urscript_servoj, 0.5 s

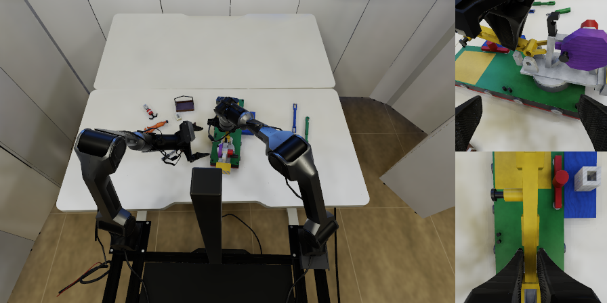R joints 41 126 -103 -15 61 52, 395 -15 116, 33 -2 -95, -7 -100 0, 12. L joints -14 105 -41 71 -43 -16, 338 79 102, 37 -77 -52, -93 -29 -23, 99. Camera -198 -17 968, 50 0 -87, 3 -100 2
servoj([0.7099, 2.1919, -1.7979, -0.2571, 1.0642, 0.9008]) # right
rq_move(225) # right
servoj([-0.2521, 1.8388, -0.7198, 1.2449, -0.7545, -0.2842]) # left
rq_move(1) # left

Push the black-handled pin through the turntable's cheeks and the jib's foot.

servoj([0.7103, 2.1948, -1.7811, -0.2561, 1.0442, 0.9142]) # right
rq_move(255) # right
rq_move(0) # left
